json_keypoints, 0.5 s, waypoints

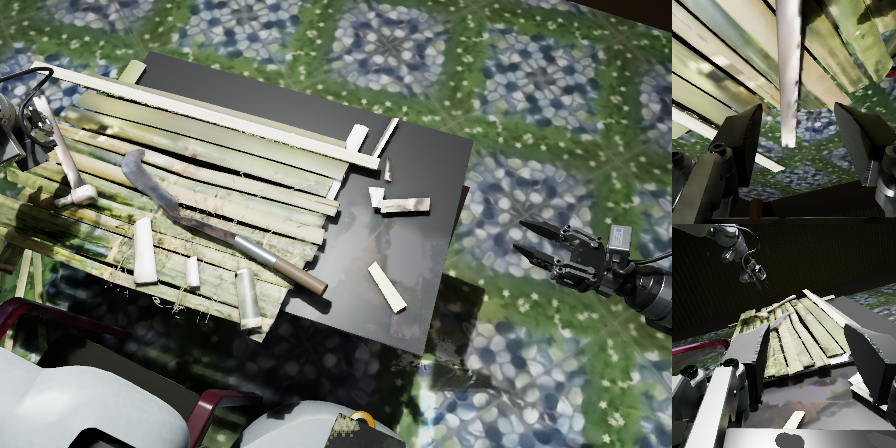R 470 -114 231, 6 100 1, 96 -5 -27, 50. L 353 774 129, 24 33 -91, -82 57 0, 49. Camera 109 46 914, 36 15 -92, 39 -92 0
{"right": {"points": [462.9, -233.4, 229.9, 436.2, -111.7, 240.2, 503.6, -115.5, 221.6]}, "left": {"points": [324.9, 734.7, 238.7, 324.9, 794.4, 129.0, 381.5, 754.6, 129.2]}}

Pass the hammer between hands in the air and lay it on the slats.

{"done": true}
